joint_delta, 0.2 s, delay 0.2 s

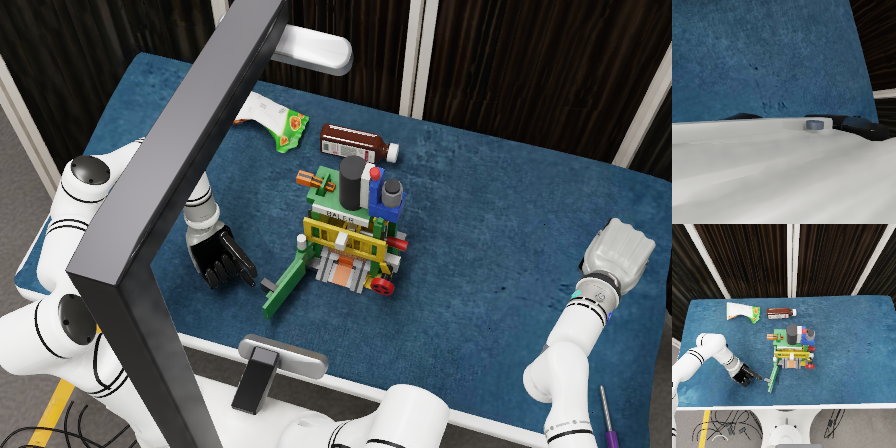R joints -5 -72 81 -118 2 42 -92, 446 -425 280, 37 32 -87, 92 -28 29, 33, tips -14 74 140, -26 124 139, -27 81 80, -45 84 77, -63 89 72. L joints -66 -93 -35 -37 -119 72 121, 332 126 66, -28 -94 -21, 9 19 -98, 47, tips 12 71 142, 25 134 141, 30 85 81, 49 88 78, 67 93 74. Camera -295 -242 1502, 47 16 -87, 31 -95 0

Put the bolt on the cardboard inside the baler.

R668600463590703693526499m500500500l500500500 L540672564168631343321506t500501500i500500500r500500500
